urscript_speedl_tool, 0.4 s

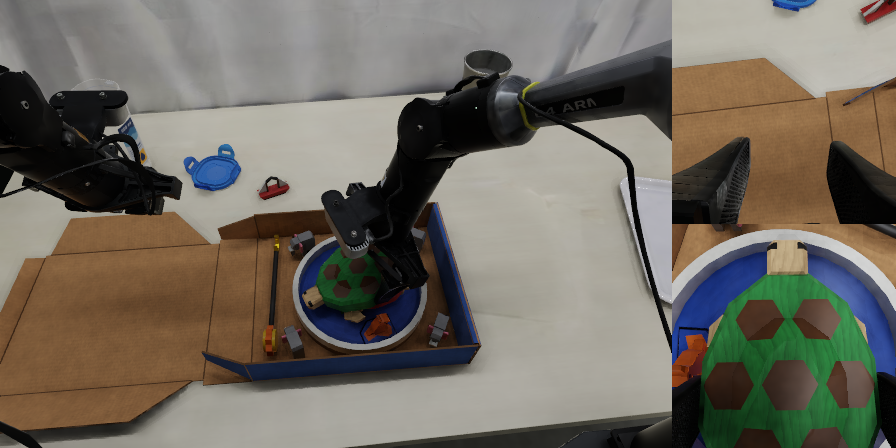R 32 479 312, -29 95 -13, -42 0 91, 92. L -252 384 345, 3 92 40, 100 1 -8, 44. Camera 548, -1 78 63, 100 2 0

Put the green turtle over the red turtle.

speedl(in_tool([-0.012, 0.002, -0.004, 0.00, 0.00, 0.00]), a=5) # right
rq_move(26) # right
speedl(in_tool([0.000, 0.000, 0.000, 0.00, 0.00, 0.00]), a=5) # left
rq_move(141) # left
